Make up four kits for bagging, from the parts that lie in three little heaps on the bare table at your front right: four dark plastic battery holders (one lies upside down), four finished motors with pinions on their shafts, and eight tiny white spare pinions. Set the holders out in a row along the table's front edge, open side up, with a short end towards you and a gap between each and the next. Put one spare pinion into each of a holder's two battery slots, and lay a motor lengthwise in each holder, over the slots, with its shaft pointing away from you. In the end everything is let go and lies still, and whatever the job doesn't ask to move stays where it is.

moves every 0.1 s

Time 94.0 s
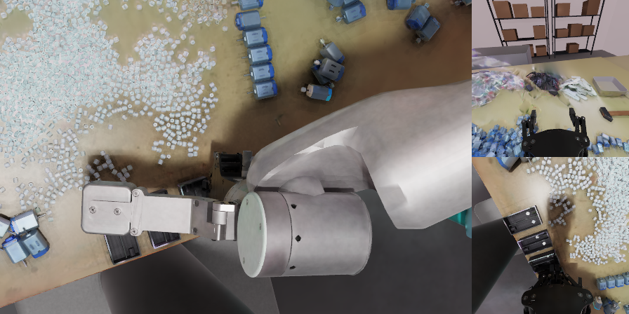C608 R543671226500600500506500600003e603568261 L449613297485526595599501515070e468638169

R493500498
R493501498500498500497
R492501497500497500497
R494501498e490495501
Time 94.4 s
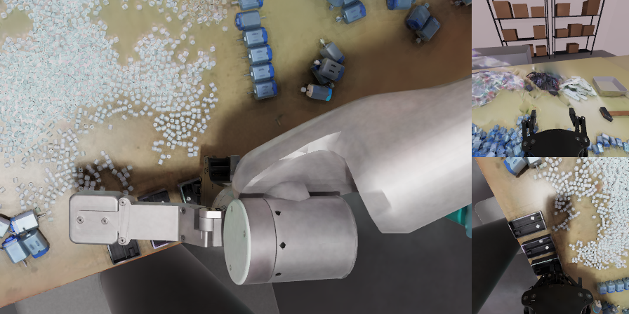C608 R541671225500600499502501600003e600569261 L449613297485526595599501515070e468638169

R497500499e493494500
R499500502
hold
hold
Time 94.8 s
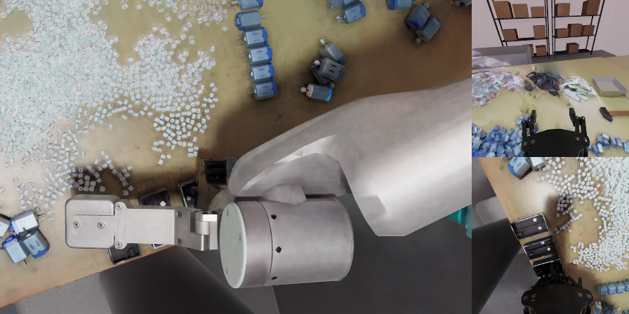C608 R540671225500600500502500600003e599567261 L449613297485526595599501515070e468638169

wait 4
R500500500500500500514
R500500500500500500509
R506498502500496500507
R511496504500491500500
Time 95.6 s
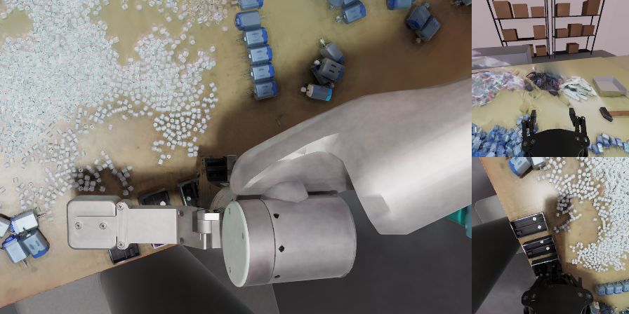C608 R541671226500600500498500600012e600566261 L449613297485526595599501515070e468638169

R515497505500486500500
R515498505500483500500e509485499
R517499504500483500500e505479499
R517498508501481499500
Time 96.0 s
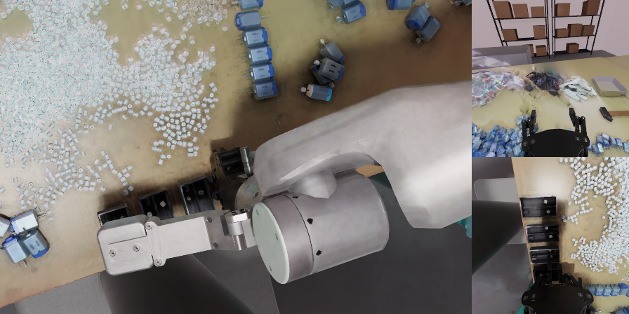C608 R547670228499600500473500596012e604561261 L449613297485526595599501515070e468638169

R517498507500481499500
R516499507500482500500
R517499506501482500500e497471497
R517499506501482499500e495470496
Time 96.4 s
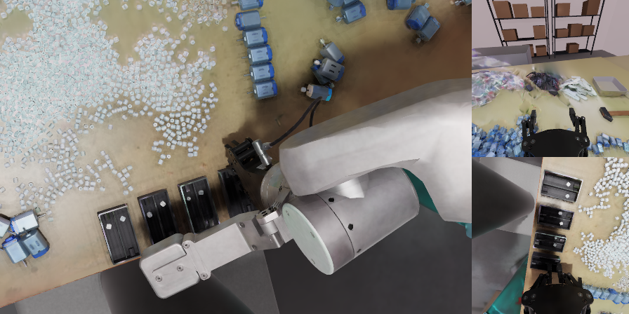C608 R553671230499600499449500586012e605554260 L449613297485526595599501515070e468638169

R517498508501481499500
R516498508500481500500
R515498507501482499500
R513499506501485499500e511496497
